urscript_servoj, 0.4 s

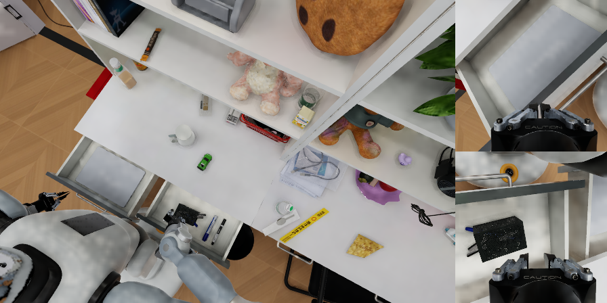R joints -13 17 -80 141 -63 -4 -44, 202 -106 50, 23 36 -90, 8 92 39, 27. L joints 100 6 54 -126 -23 -13 -64, 28 378 17, 52 1 -85, -57 -74 -36, 6. Camera 317 -306 1167, 21 11 -97, 49 -87 0
servoj([-0.2221, 0.3004, -1.4002, 2.4546, -1.1049, -0.0613, -0.7744]) # right
rq_move(188) # right
servoj([1.7383, 0.1129, 0.9447, -2.1972, -0.3974, -0.2227, -1.1095]) # left
rq_move(240) # left

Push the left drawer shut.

servoj([-0.2713, 0.0330, -1.4887, 2.4395, -1.4015, 0.0245, -0.4793]) # right
rq_move(211) # right
servoj([1.7410, 0.0107, 0.9439, -2.1399, -0.3705, -0.1729, -1.1397]) # left
rq_move(245) # left
